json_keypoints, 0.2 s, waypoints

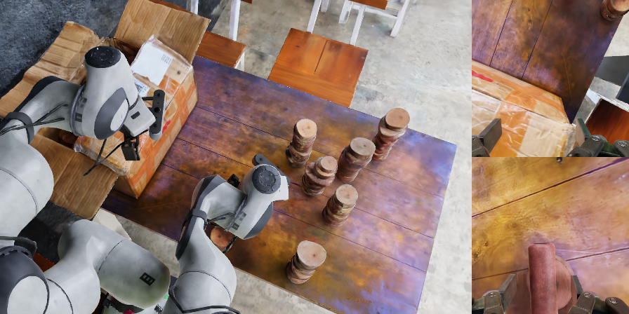R 371 147 41, 20 21 -96, -24 -94 -25, 67. L 307 431 264, -1 0 -100, -92 -40 1, 88. Camera -108 -40 1269, 43 19 -88, 41 -91 0
{"right": {"points": [347.0, 121.5, 155.7, 381.0, 187.3, 51.8, 360.3, 105.7, 29.8]}, "left": {"points": [308.1, 431.6, 383.5, 257.8, 409.8, 263.9, 356.6, 452.8, 263.1]}}

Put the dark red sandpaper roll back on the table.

{"right": {"points": [344.8, 122.4, 169.9, 380.4, 191.3, 67.0, 357.1, 103.5, 43.0]}, "left": {"points": [308.4, 431.9, 383.6, 257.8, 410.2, 264.2, 356.5, 452.6, 263.0]}}
